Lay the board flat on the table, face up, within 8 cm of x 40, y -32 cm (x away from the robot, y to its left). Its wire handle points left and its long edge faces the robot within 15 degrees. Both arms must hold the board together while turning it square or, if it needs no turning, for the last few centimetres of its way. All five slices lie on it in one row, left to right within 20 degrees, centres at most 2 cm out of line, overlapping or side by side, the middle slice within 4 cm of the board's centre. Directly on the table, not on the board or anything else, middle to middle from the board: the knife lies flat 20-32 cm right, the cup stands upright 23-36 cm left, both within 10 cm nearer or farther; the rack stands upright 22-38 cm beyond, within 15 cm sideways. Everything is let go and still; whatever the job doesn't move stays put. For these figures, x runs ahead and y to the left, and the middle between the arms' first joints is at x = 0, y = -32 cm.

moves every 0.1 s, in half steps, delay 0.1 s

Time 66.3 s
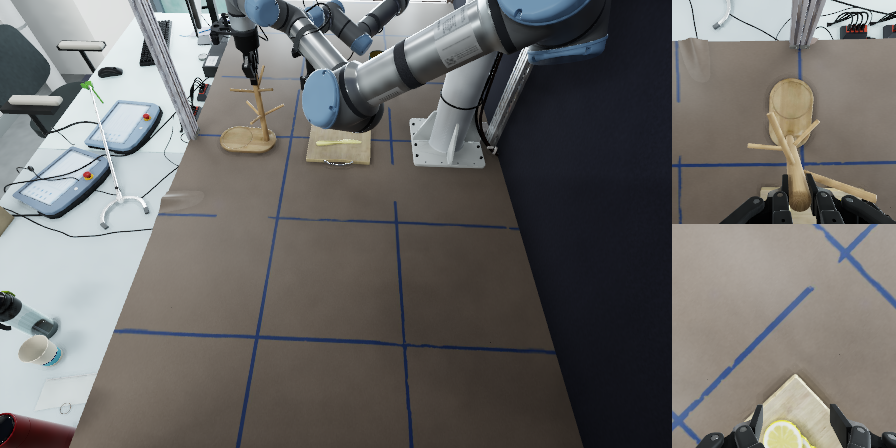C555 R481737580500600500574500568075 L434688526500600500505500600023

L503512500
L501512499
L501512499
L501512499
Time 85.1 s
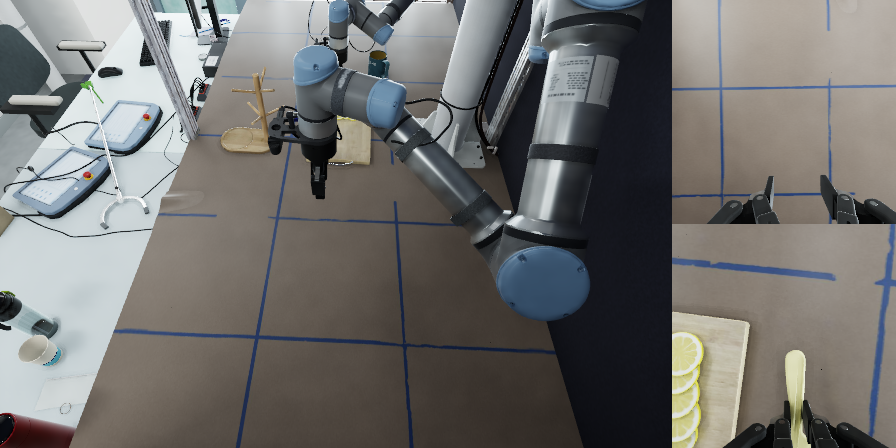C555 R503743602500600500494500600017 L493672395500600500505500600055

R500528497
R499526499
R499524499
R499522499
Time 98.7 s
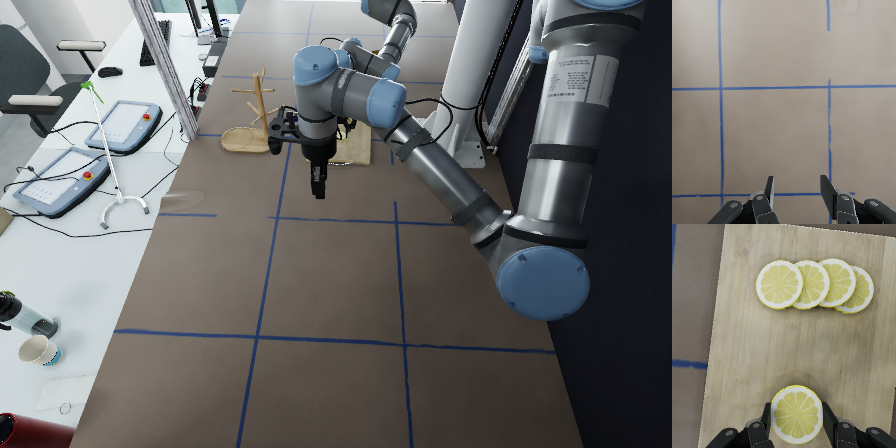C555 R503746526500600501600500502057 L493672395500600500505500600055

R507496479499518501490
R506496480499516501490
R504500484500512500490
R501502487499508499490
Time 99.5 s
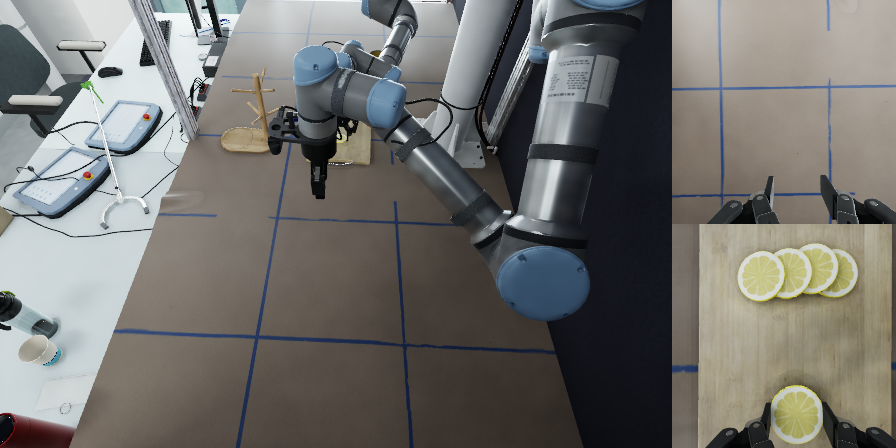C555 R504747524500600500600500493057 L493672395500600500505500600055

R499504496
R500504494
R500504494
R501504496
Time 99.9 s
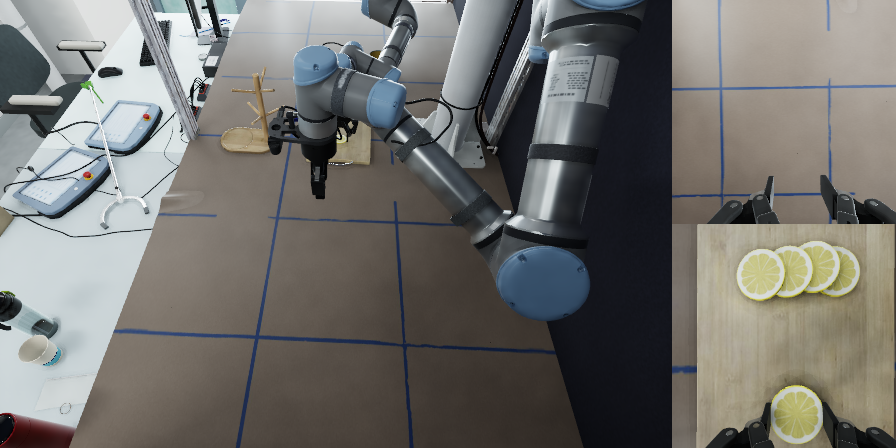C555 R504748524500600500600500493057 L493672395500600500505500600055

R501504496
R501504496
R501506496
R500506497
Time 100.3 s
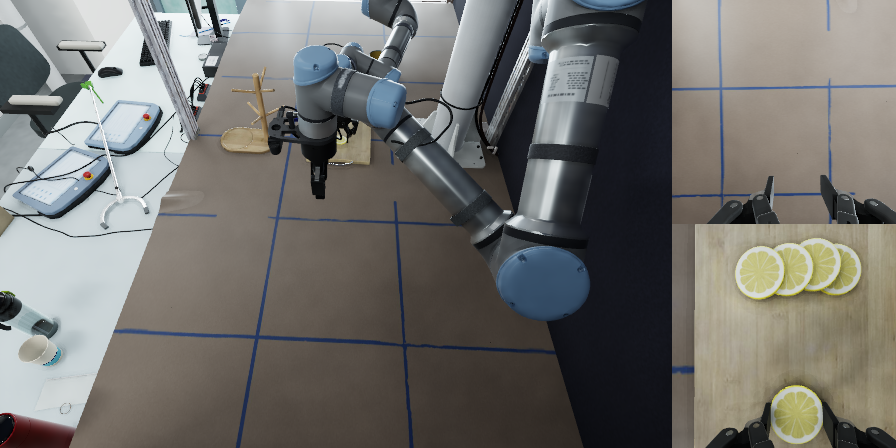C555 R504749524501600500600499493057 L493672395500600500505500600055

R500504497
hold
hold
hold
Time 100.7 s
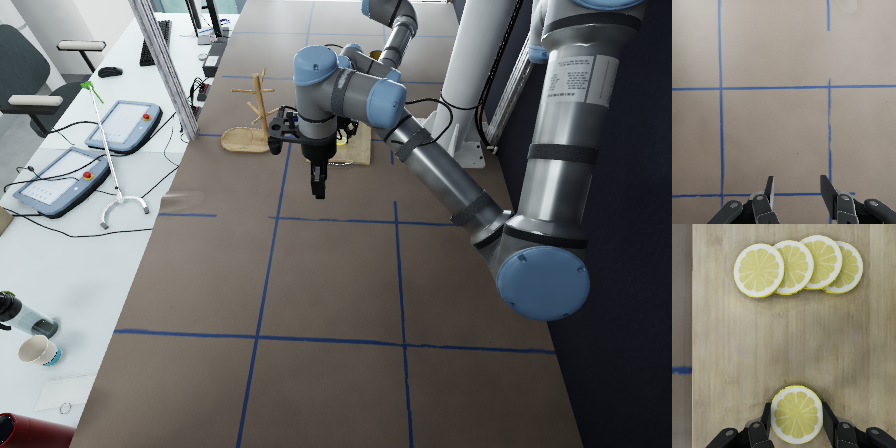C555 R504750523501600500600499493057 L493672395500600500505500600055

hold
R500498497
R500498497
R500498497
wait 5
R500500500501500501515
R500500500501500501515
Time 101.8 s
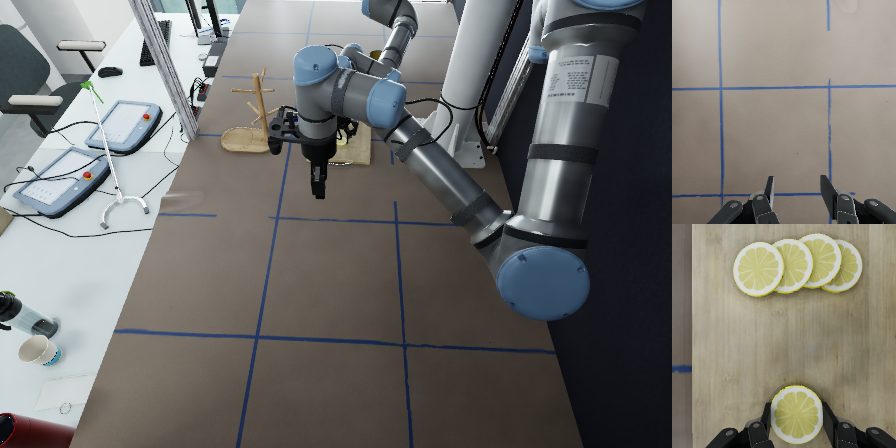C555 R504750523500600500600500493057 L493672395500600500505500600055

R500480500500500500515
R500462500500500500515
R497462511500484500515
R494468523500470500500
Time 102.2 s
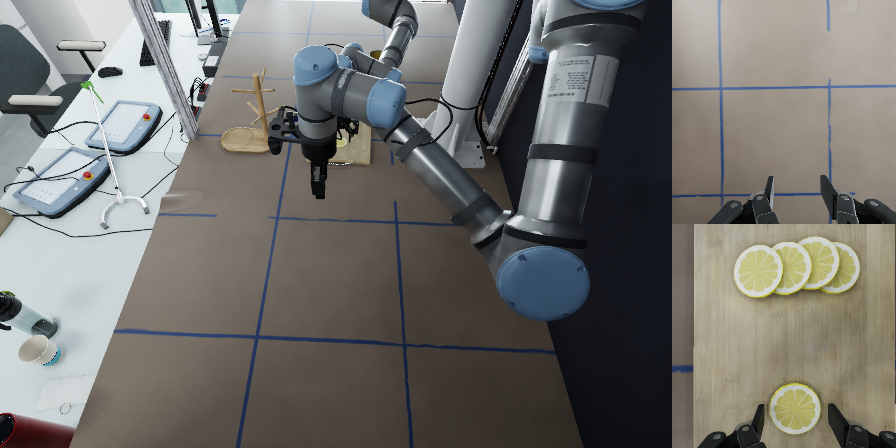C555 R504748523500600501600500493072 L493672395500600500505500600055

R493478527500468500500
R491490537500460500500
R491496542500454500500
R491498537500460500500
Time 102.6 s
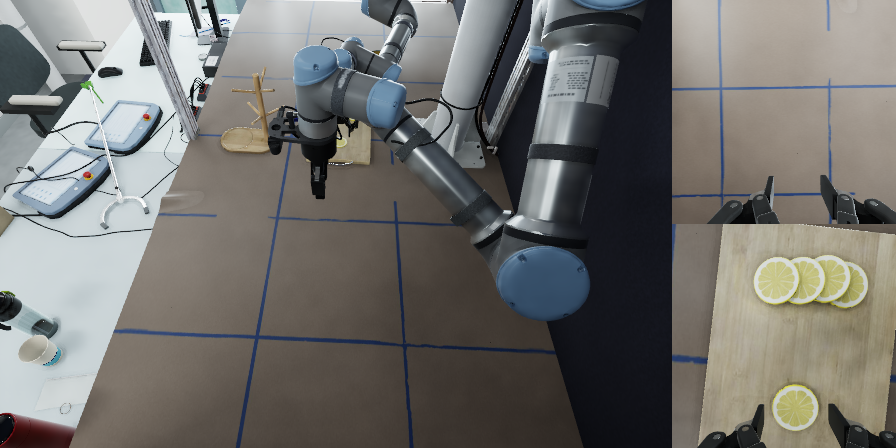C555 R503745526500600500600500508072 L493672395500600500505500600055

R491500540500456500500
R491500542500452500500
R493500538500460500500
R493500541500456500500
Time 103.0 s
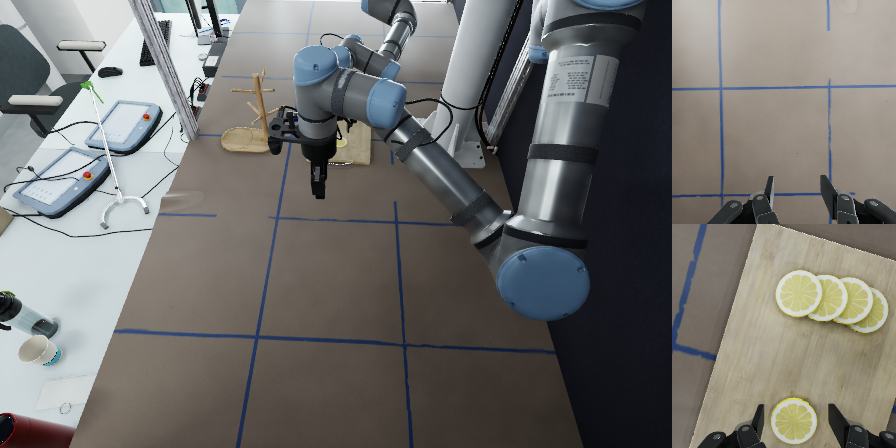C555 R503745530500600500596500527072 L493672395500600500505500600055

R491500542500452500500
R491500537500458500500
R491500540499454499500
R491498542499452499500
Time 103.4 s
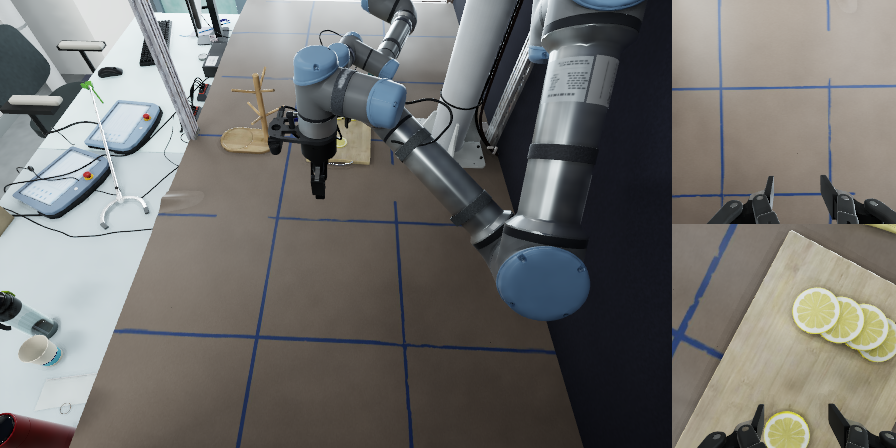C555 R502745534500600501591500542072 L493672395500600500505500600055

R491498537499458499500
R491498540500456500500
R491500542500452500500
R493500535500460500500
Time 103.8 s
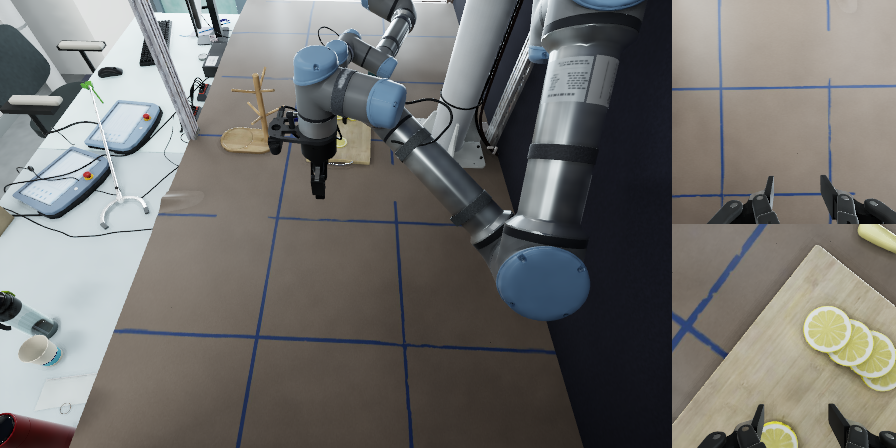C555 R501745539500600500581500559072 L493672395500600500505500600055

R491500540500454500500
R491500542500452500500
R491498537500458500500
R491498540500454500500
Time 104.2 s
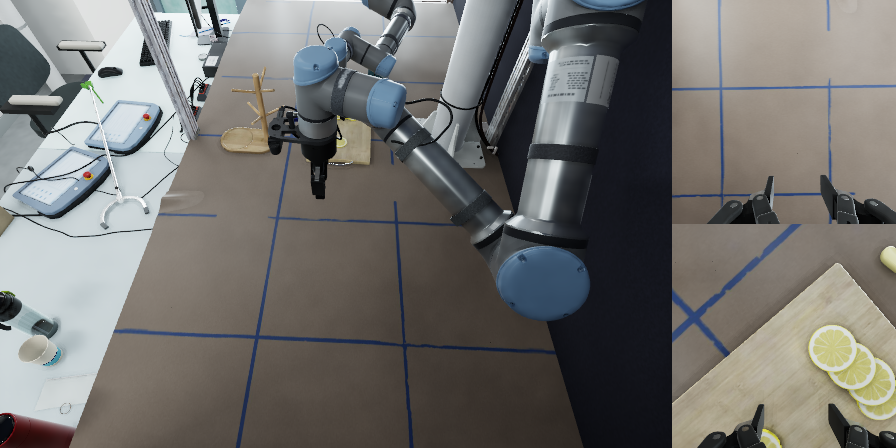C555 R500745544500600501567500575072 L493672395500600500505500600055

R491498542500452500500
R493498535500460500500
R493500538500456500500
R493500541499452499500
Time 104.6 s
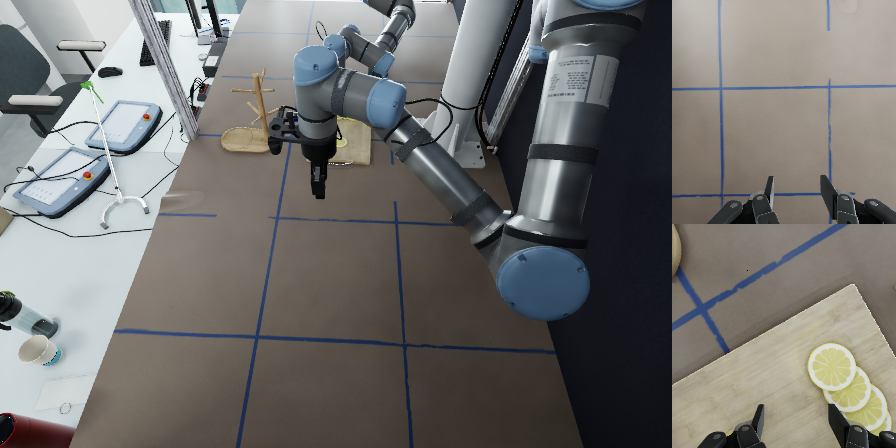C555 R499745548500600501552499586072 L493672395500600500505500600055

R493500535499458499500
R491500540499454499500
R490498541500454500500
R491498537500460500500
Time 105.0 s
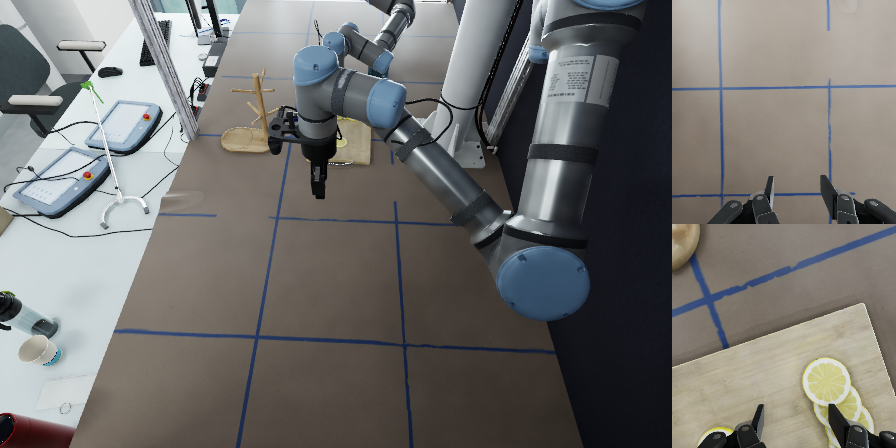C555 R499745552500600500535499594072 L493672395500600500505500600055

R491498537500458500500
R493498535500458500500
R493498535500458500500
R494498528499468501500
